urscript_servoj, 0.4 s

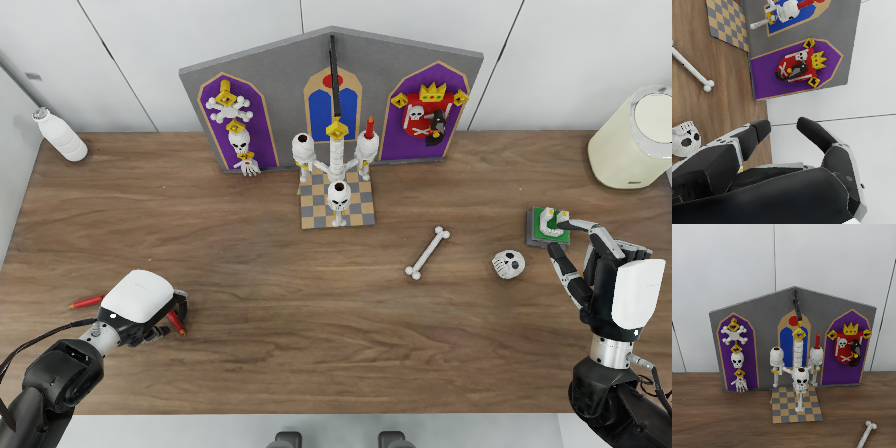R joints -1 -66 39 -30 -6 24 -64, 396 -321 248, 83 42 -37, 45 -11 89, 24, tips -9 132 178, -6 178 172, -12 129 110, -34 125 105, -51 127 109. L joints 4 53 -6 -27 39 -2 -43, 324 299 19, -21 -15 -97, 79 -61 -8, 23, tips 52 134 169, 48 178 163, 41 131 105, 62 128 97, 78 128 96. Camera 149 0 849, 41 0 -91, -1 -100 0
servoj([-0.0217, -1.1468, 0.6723, -0.5249, -0.1072, 0.4233, -1.1173]) # right
rq_move(193) # right
set_thumb([-0.009, 0.132, 0.178]) # right
set_index([-0.006, 0.178, 0.172]) # right
set_middle([-0.012, 0.129, 0.110]) # right
set_ring([-0.034, 0.125, 0.105]) # right
set_little([-0.051, 0.127, 0.109]) # right
servoj([0.0624, 0.9234, -0.1130, -0.4791, 0.6890, -0.0351, -0.7460]) # left
rq_move(198) # left
set_thumb([0.052, 0.134, 0.169]) # left
set_index([0.048, 0.178, 0.163]) # left
set_middle([0.041, 0.131, 0.105]) # left
set_ring([0.062, 0.128, 0.097]) # left
set_little([0.078, 0.128, 0.096]) # left

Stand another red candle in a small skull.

rq_move(174) # right
set_thumb([-0.008, 0.133, 0.177]) # right
set_index([-0.005, 0.177, 0.172]) # right
servoj([0.0852, 0.9004, -0.1260, -0.4541, 0.7123, -0.0613, -0.7037]) # left
